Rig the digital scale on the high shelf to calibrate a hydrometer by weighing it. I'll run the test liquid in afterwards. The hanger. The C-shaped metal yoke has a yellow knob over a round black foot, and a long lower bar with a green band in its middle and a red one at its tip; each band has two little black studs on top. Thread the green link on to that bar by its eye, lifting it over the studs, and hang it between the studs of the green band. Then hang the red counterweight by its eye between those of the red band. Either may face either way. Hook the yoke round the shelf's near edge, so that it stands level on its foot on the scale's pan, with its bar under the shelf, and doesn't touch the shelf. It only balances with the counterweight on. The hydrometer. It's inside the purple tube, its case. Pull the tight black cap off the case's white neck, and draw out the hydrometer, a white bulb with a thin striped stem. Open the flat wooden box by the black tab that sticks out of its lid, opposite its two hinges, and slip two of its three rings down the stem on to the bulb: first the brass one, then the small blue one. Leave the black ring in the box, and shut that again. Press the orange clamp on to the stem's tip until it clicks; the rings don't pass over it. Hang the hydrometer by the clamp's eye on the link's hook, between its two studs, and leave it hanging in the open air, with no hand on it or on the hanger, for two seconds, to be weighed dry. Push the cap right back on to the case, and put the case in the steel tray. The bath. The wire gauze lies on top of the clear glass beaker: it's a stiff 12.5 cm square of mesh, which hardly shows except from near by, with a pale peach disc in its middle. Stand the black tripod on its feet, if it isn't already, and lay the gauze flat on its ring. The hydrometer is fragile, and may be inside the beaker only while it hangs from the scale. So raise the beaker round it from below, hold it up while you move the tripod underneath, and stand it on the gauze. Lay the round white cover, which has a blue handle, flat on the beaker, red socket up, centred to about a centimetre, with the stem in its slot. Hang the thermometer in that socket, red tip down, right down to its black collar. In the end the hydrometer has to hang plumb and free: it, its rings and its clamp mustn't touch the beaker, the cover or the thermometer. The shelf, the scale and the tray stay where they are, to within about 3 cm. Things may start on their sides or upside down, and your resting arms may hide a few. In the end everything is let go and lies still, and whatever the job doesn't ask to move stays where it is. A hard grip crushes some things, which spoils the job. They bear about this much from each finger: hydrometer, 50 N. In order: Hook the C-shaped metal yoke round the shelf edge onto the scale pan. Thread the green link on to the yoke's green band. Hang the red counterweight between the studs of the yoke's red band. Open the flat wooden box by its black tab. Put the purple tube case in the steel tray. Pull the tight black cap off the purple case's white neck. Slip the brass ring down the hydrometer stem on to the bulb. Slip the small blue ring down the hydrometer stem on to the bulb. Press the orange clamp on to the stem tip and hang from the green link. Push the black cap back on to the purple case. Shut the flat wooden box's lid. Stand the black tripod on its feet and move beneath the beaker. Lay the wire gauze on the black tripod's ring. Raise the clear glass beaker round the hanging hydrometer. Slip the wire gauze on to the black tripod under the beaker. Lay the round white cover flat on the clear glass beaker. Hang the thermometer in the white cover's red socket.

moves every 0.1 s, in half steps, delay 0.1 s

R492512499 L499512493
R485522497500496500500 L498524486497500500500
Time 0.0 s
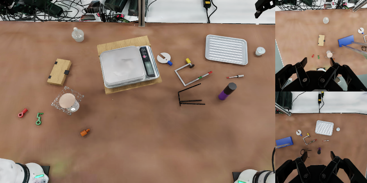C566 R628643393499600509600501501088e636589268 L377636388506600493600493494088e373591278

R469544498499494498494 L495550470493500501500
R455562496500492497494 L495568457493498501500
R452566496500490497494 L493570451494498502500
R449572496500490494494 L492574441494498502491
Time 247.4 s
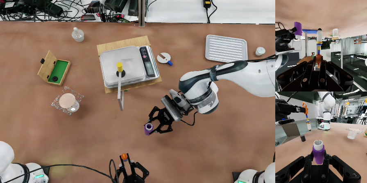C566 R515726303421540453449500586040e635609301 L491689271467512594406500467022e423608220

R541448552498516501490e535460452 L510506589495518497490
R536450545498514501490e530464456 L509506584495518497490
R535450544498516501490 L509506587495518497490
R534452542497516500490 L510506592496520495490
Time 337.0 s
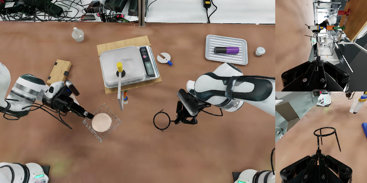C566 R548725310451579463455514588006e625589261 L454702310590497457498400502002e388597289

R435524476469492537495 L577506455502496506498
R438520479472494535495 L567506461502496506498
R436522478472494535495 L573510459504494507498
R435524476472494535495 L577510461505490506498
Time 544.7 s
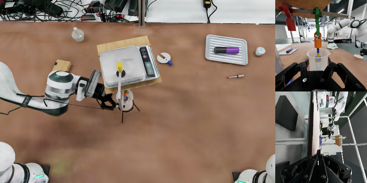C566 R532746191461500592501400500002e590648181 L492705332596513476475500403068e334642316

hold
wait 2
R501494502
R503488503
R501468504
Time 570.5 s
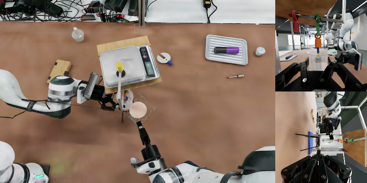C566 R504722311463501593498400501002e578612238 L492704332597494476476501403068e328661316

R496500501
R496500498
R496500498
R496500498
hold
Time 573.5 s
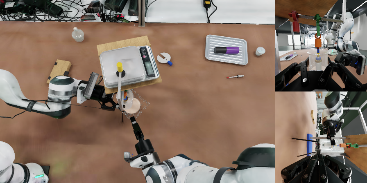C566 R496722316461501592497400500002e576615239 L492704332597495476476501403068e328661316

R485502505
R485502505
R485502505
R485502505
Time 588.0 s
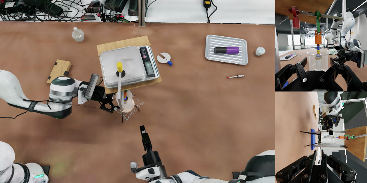C566 R510724306474509596497400508023e580610236 L492707333597494476476502403088e328663317

R593506531458542491500 L456500506
R593506526455540491500 L449502504
R596508520451534492500 L442506502
R600508515448532492500 L436508499497504505500
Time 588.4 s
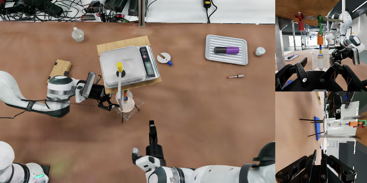C566 R520726312494525597498403525023e584606241 L490706335597493477477503403088e326663315

R600508509447528493500 L430510494498504507500
R600506507447526493500 L426510490498506510500e462444462
R593504505444522496500 L425510480499508511500
R588504501442518497500 L425510474499510514500
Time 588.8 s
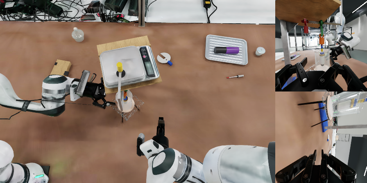C566 R531729316510547587502412548023e593599248 L483706338597491478478504402088e322662312

R582502498440514501500 L426508463500512518500
R578500496442512502500 L427510452500514521500
R574498495441510505500 L428508440502516527500
R569496494441508508500 L429506432505518530500
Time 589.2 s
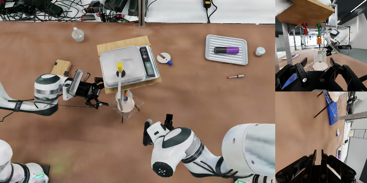C566 R543731318518572567508431572023e605593253 L474706336597495475475504403088e317655306

R561496495442504512505 L436504425504520533500
R556494495442502515505 L442506423506520535500
R550492497443500520505 L451510421506522537500
R544490499446498523500 L458512423506520537500
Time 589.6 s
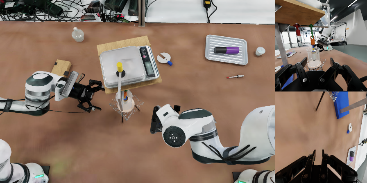C566 R550731321516589542515456589028e615590257 L468704329595505468468505405088e316642301

R535488501450496527500 L465514428506520537500
R529486504452494530500 L470516431506520537500
R522486507458494534500 L472516437506518535500
R516484513462492535500 L473516444504516533500
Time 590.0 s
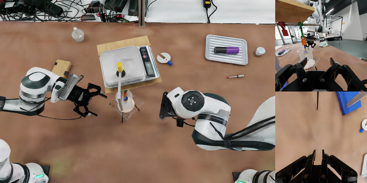C566 R554730323506598519518480596028e622589258 L467703321591516462460505408088e318631297

R510484521466492540500 L473518452505514530500
R504482526470492542500 L473518460502510527500
R495482541475494545505 L473518468501508523500
R486480551478496548505 L474518475498506520500
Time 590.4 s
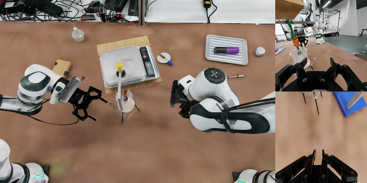C566 R557729328484599498518505598028e624589260 L467703315585528456453504412088e323621294

R476484568483496548500 L473518481499504517500
R469490584489498549500 L474516485499504514500
R473500570494498534500 L477514488498502513500
R471512574501500528500 L478514490496502511500
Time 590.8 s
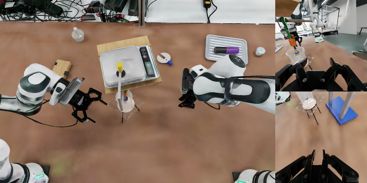C566 R555725337458590491516517597033e624589263 L466703313584531455452504413088e324618292

R467516578503502529500 L477514491496502511500
R464516578505502530500 L478514493496502511500
R467520588506504529500 L478514493496502511500
R468522595509508529500e450538564 L478514493496502511500
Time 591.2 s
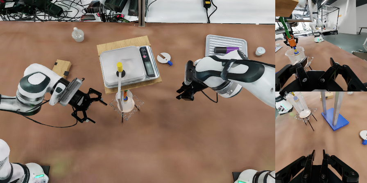C566 R553725348445583494516517597033e617592268 L466703312583531455451503413088e325618292

R467524599512510529500e453542569 L478514493496502511500
R468528601512512526500 L478514493496502511500
R472530603514514525500 L479514494496500511500
R473532604515516524500 L479514494498500510500
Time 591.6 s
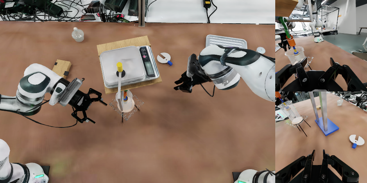C566 R551727360435576502520514597033e613596274 L466703312583531454451503413088e325618292

R474528575511510517500 L480512496498500510500
R479530573512512514500 L482510494499502508500
R484530580513516515500 L485508495498502507500
R486530591516520515500 L486508496498500507500
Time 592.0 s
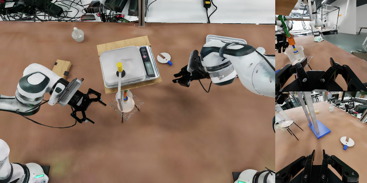C566 R551731373430570513528510596033e608601281 L465704312583533454451502413088e325617291

R490528572513514512500 L486508496498500507500
R497532574512518511500 L487508498498500507500
R501534578512522511500 L487508498498500507500
R505534583513526510500 L489508496498500507500
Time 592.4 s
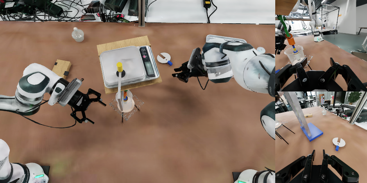C566 R552734385428564526539506592033e605606287 L465704312583533454451502413088e325617291

R512538579514528507500 L489508496500500506500
R514536569511526504500 L489508496500500506500
R512534558508522501500 L487508498500500506500
R505526543506516500500 L487508498500500506500
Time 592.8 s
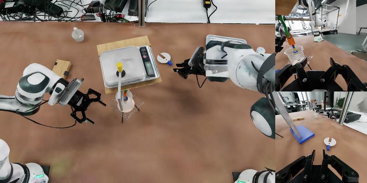C566 R555737395430560538550503587033e602611291 L465704312583533454451502413088e325617291

R503520537506514500500 L487508498500500506500
R502518533506512500500 L487508498500500506500
R502516527506512500500 L487508498500500506500
R502518524506510500500 L489508496500500506500
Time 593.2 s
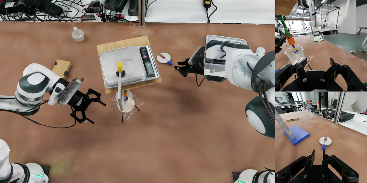C566 R558740400434560545558502582033e601613293 L464704312583533454451502413088e325617291

R501516523506510500500 L492506497
R501516523506508500500 L495504497
R501516523506510500500
R500516521504508499500
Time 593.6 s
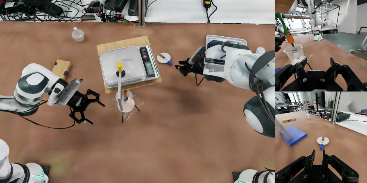C566 R560741402436559549562502579033e600614293 L463705312582535454451501413088e326615290

R496514517504504499500
R492512512
R492510509
R492510509
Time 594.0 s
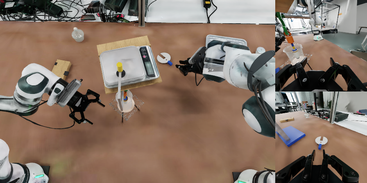C566 R561741404437559551563501578033e600615294 L463705311582535454451500413088e326615289

R492508509
R491508508
R491508508
R491510508
R491510508
R491510508
R491510508
R491508508
R492510506
R494508505
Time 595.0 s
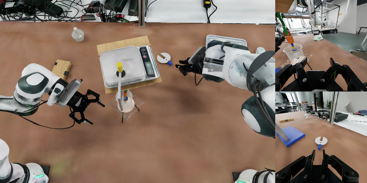C566 R560742404437558551563500577033e600616294 L463705311582535454451500413088e326615289

R495504504
R497502503
hold
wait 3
R495502504500502500500
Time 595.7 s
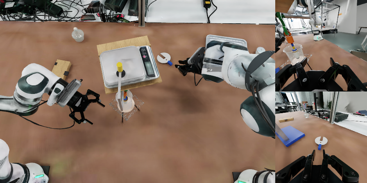C566 R560742404437558551563500577033e599616295 L463705311582535454451500413088e326615289

R494504505500504500500
R488510510500508500500
R482516513500512500500
R476524515500516500500
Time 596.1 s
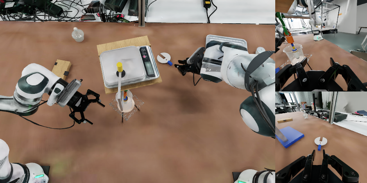C566 R559743405438558554566500576033e599617295 L463705311582535454451500413088e326615289

R472528516500518497500
R470530517500516497500
R469530519500514497500
R470526520500510497500
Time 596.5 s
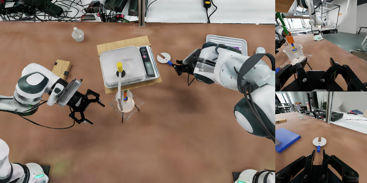C566 R556746408443557559572501569033e596620296 L463705312582535454451500413088e326615289

R476524521500506497500
R482516518
R485512516
R486510514
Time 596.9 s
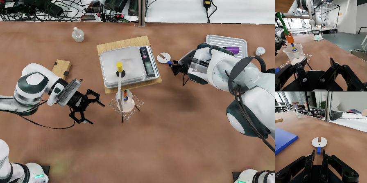C566 R553750410445558561574500567033e593625297 L463705312582535454451500413088e326615289

R486508512
R486508512
R488508510
R489506509
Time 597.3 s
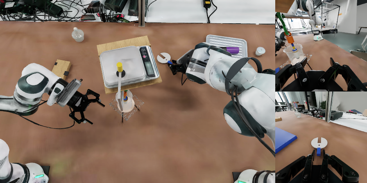C566 R551751412446557561574499567033e592627298 L463705312582535454451500413088e326615289

R491504508
R494502505
R494500502
R496498501
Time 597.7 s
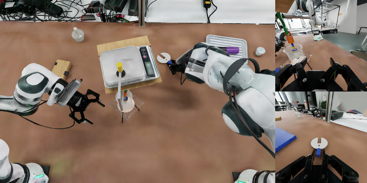C566 R551752413446558561574498567033e591628298 L463705312582535454451500413088e326615289

R496498501
R496498501
R496498501
R496498501
R496498501
R496498501
hold
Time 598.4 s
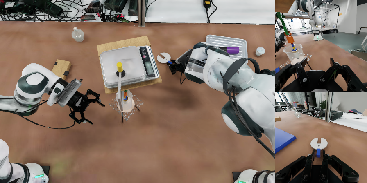C566 R550752413446557561575499567033e591629299 L463705312582535454451500413088e326615289

hold
hold
hold
R503500500
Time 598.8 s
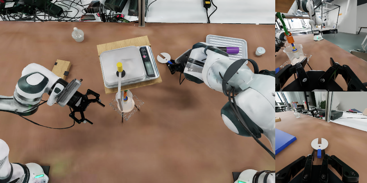C566 R550752413446558561575500566033e591629298 L463705312582535454451500413088e326615289

hold
R503500500500500500467
R502500499500500500467
R502500499500500500469
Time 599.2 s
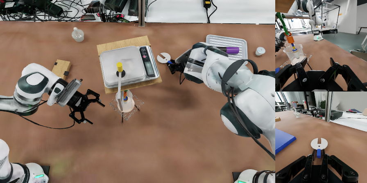C566 R550752413446558561575500566023e590629298 L463705312582535454451500413088e326615289

R500500497500500500486
R500500497500500500486
R500500497500500500486
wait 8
R503488497498500501490
R503478495497500503490
R505458490488500508490
R505440485480500514490
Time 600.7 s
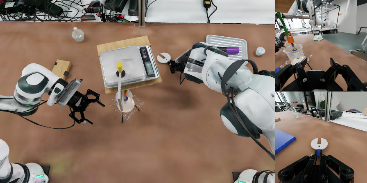C566 R550752413446558561576501566014e590628298 L463705312582535454451500413088e326615289

R507420478468500522490
R512406468462502530490
R515400456458502534490
R516398445455502536490
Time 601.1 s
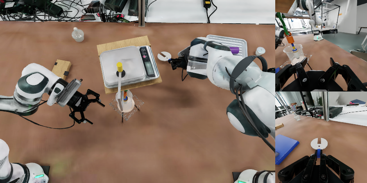C566 R551745412443562553577517562014e594624297 L463705312582535454451500413088e326615289

R510400431454498539490
R506404421454498539490
R504408412454498539490
R503412408453498537490
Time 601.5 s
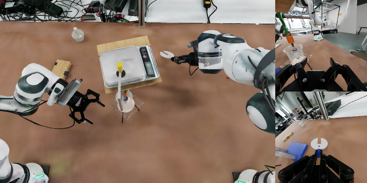C566 R553734407434562541573543552014e604614295 L463705312582535454451500413088e326615289

R502416404453498537490
R501418402453498537490
R501420399453498537490
R502422398453496537490
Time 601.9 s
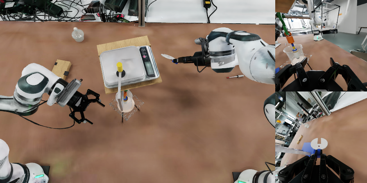C566 R553725397424558529565567537014e611607292 L463705312582535454451500413088e326615289

R501424397453496537490
R501426397455498536490
R498428396455498536490
R496430393455498536490
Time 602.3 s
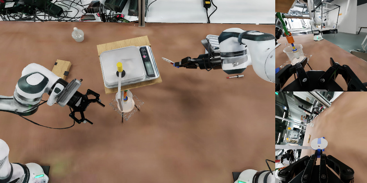C566 R552718386414549518551584517014e616603289 L463705312582535454451500413088e326615289

R494432392455498536490
R496434393456498535490
R494434395456498535490
R491434394456498535490
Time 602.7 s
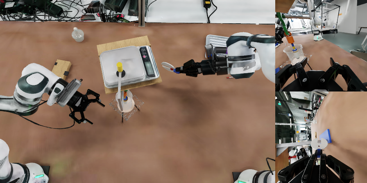C566 R551713375408538510538592498014e619600286 L463705312582535454451500413088e326615289

R488434397455500536490
R487434398456502538490
R485434402456504538490
R483436406456506538490
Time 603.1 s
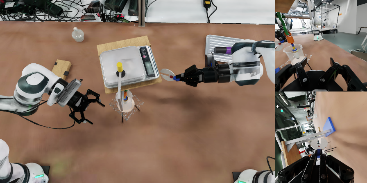C566 R549708362403525502523594475014e622599285 L463705312582535454451500413088e326615289

R482436408456506538490
R479438408456508538490
R476438410456508538490
R476440410456508538490
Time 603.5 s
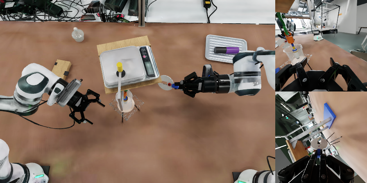C566 R545704348400507500506586450014e622598284 L463705311582535454451500413088e326615290

R473442413454508539490
R471444414454508539490
R470450418454508539490
R468456422456508538490
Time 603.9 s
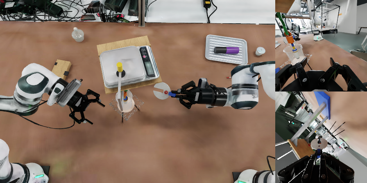C566 R540700336401490504490571430014e621598284 L463705311582535454451500413088e326615290

R464464430456506538490
R461470436455506536490
R459478446453506537490e479526531
R457482453455506536490e476530536
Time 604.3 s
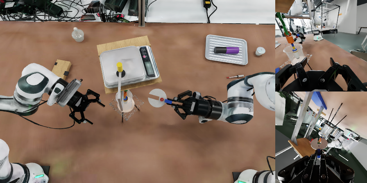C566 R535696326404476511478550417014e618600285 L463705311582535454451500413088e326615290

R470482468467504529490
R477482480471506527490
R485480492472506526490
R488476495474506525490
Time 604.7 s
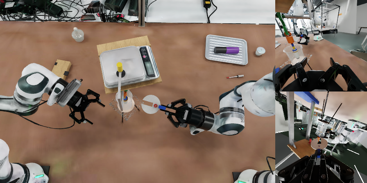C566 R528697320407467518472531409014e613604289 L463705311582535454451500413088e326615290

R486478496475506524490
R487478498478506521490
R487478500481506521490
R491476502486504517490
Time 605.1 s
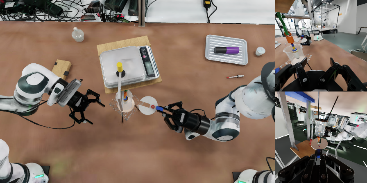C566 R525697318410463523468518407014e610607292 L463705311582535454451500413088e326615290

R492476506486504517490
R489476509484506519490
R491474511486506517490
R489476509489504518490
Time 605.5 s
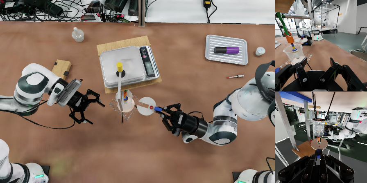C566 R524697318412461527467510406014e609609293 L463705311582535454451500413088e326615290

R495476510493504514490
R498476513496504511490
R499476514498504510490
R500474513498504510490
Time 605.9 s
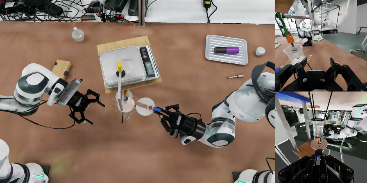C566 R523698317413459529466505406014e608610294 L463705312582535454451500413088e326615290

R499474511499504511490
R499474508499502511490
R499474508499502508490
R499474508499502508490
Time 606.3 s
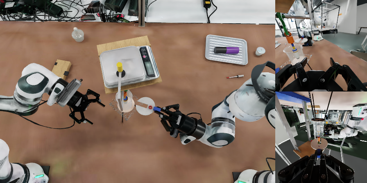C566 R523697318414459529466505406014e608610294 L463705312582535454451500413088e326615290

R499474508499502508490
R499474508499502508490
R499474508499502508490
R499474508499502508490
R499474508499502508490
R499476508499502508490
R500482506500502506490
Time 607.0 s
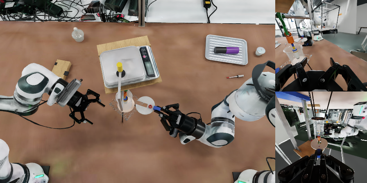C566 R523696318415457530465504406014e609610295 L463705312582535454451500413088e326615290

R501490502
R500496500
hold
hold
